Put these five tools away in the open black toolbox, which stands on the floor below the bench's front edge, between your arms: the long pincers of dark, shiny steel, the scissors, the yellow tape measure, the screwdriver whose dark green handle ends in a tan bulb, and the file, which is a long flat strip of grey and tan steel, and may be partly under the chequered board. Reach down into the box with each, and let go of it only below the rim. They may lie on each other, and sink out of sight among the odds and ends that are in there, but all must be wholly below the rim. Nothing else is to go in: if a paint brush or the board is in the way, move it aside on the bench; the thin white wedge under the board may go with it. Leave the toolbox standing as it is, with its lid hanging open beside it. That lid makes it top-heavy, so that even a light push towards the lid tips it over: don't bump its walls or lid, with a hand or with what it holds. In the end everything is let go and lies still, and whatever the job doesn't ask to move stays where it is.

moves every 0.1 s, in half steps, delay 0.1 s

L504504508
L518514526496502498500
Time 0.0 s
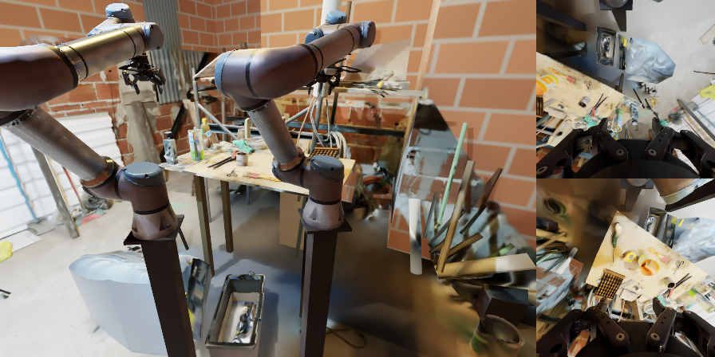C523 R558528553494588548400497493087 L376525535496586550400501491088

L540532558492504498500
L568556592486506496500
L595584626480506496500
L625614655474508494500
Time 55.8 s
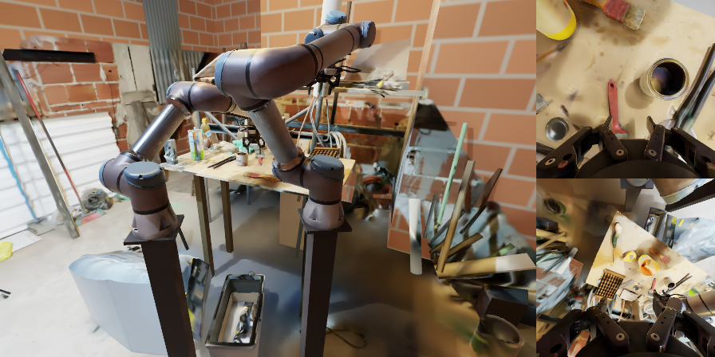C523 R558528553494588548400497493087 L477623635500600500400500508070

L456494508500516500500
L456494508500516500500
L452494508500516500500
L450494508502516500500
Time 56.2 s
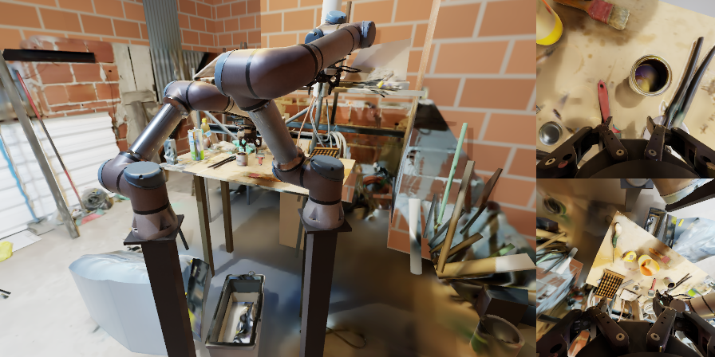C523 R558528553494588548400497493087 L471623636500600499401500516070

L448496506502516500500
L448496506502516500500
L448496506502518500500
L454496506500516500500
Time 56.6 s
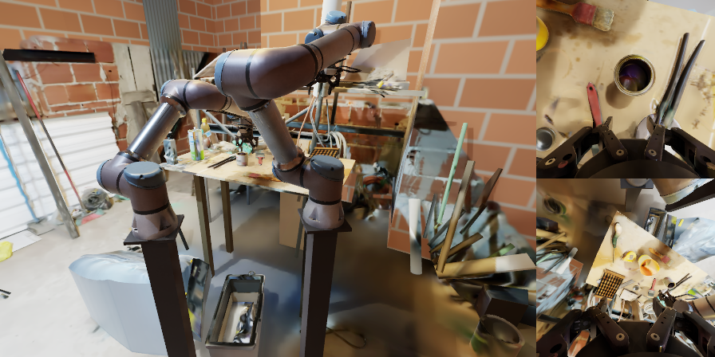C523 R558528553494588548400497493087 L465623637500600500403500523070

L454496504500516500500
L452498502500516500500
L450498500500518500500
L450498498500518500500
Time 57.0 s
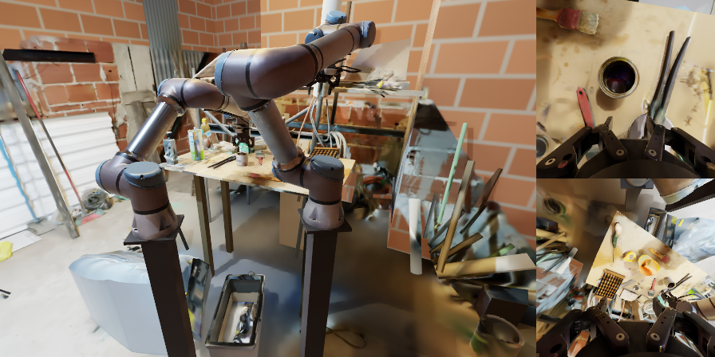C523 R558528553494588548400497493087 L460623637500600499404500530070

L448498498502520500500
L450500498502518500500
L452500498502518500500
L462498498502514500500
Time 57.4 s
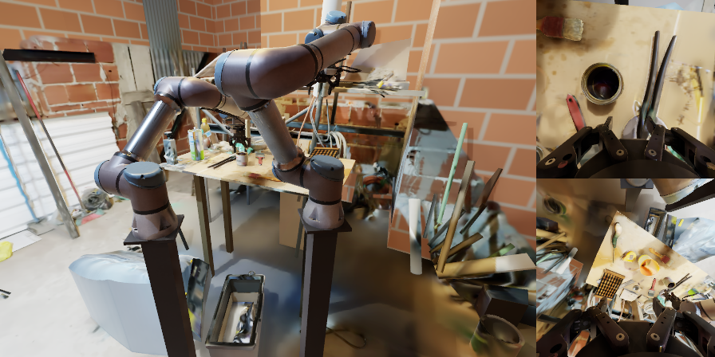C523 R558528553494588548400497493087 L454623636500600500407500537070

L466498498500512500500
L468498496500512500500
L468500496500510500500
L468500496500510500500
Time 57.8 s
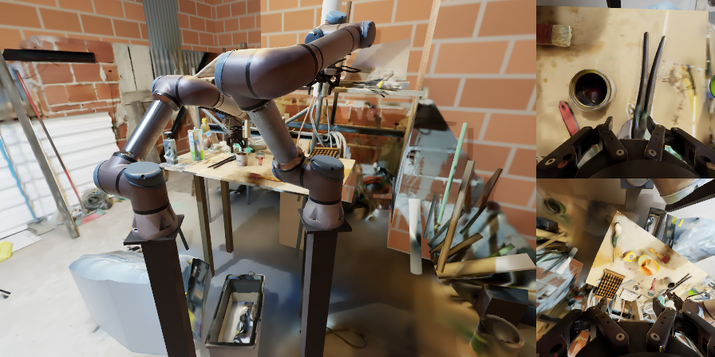C523 R558528553494588548400497493087 L451623636500600499409500541070

L470500496500510498500
L472498496502510498500
L476498496502508498500
L478498496502508500500
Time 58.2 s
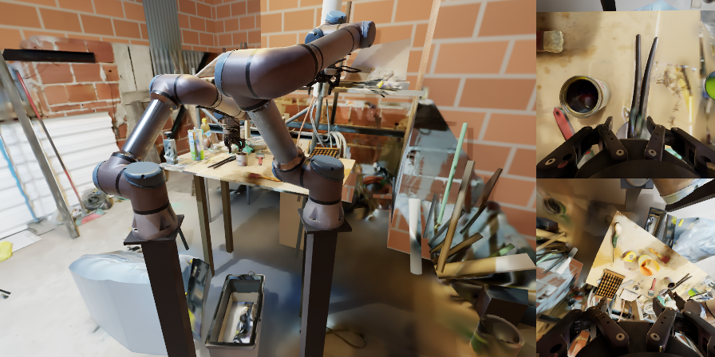C523 R558528553494588548400497493087 L448624635500600499411501545070

L480498498500506500500
L480498498500506500500
L482498498
L482498498500506500500
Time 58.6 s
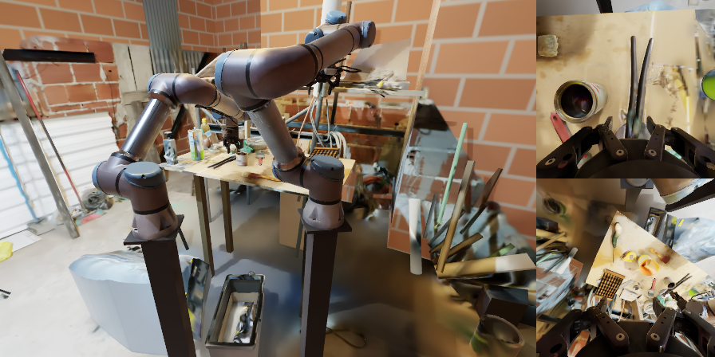C523 R558528553494588548400497493087 L446624635500600499412501547070

L484498498
L486498498
L488498500
L488496500502504500500
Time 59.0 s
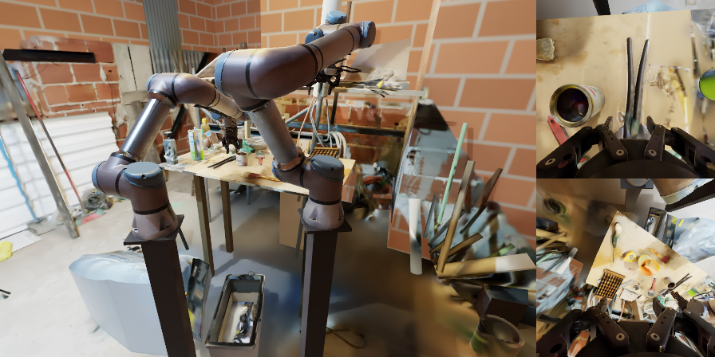C523 R558528553494588548400497493087 L444624635500600499413501549070

L490496500
L490496500
L488496498
L488498498500504500500
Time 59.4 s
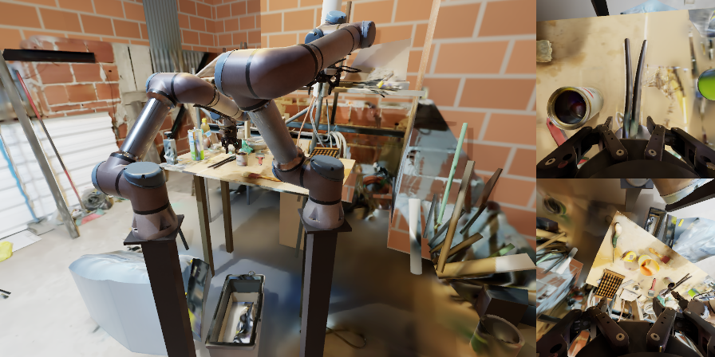C523 R558528553494588548400497493087 L443624634500600500413500550070

L488498498
L488498500
L490498500
L490498498500504500500
